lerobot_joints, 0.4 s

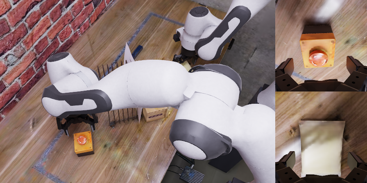R joints 7 12 -4 -150 3 162 -7, 434 -234 38, 0 0 -100, -62 -79 0, 85. L joints 2 40 -1 -86 18 111 -3, 649 317 109, -23 27 -93, -77 -64 1, 85. Camera 273 550 996, 26 -47 -84, -88 -48 0
{"right_j1.pos": 7.3, "right_j2.pos": 12.1, "right_j3.pos": -4.3, "right_j4.pos": -149.5, "right_j5.pos": 2.7, "right_j6.pos": 161.8, "right_j7.pos": -6.8, "right_grip.pos": 100, "left_j1.pos": 1.9, "left_j2.pos": 39.5, "left_j3.pos": -1.4, "left_j4.pos": -86.5, "left_j5.pos": 18.1, "left_j6.pos": 111.3, "left_j7.pos": -2.7, "left_grip.pos": 100}

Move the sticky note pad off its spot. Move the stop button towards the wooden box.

{"right_j1.pos": 6.9, "right_j2.pos": 14.8, "right_j3.pos": -3.8, "right_j4.pos": -148.7, "right_j5.pos": 3.3, "right_j6.pos": 163.6, "right_j7.pos": -7.2, "right_grip.pos": 100, "left_j1.pos": 2.6, "left_j2.pos": 42.0, "left_j3.pos": -0.6, "left_j4.pos": -88.7, "left_j5.pos": 18.0, "left_j6.pos": 116.8, "left_j7.pos": -3.1, "left_grip.pos": 100}
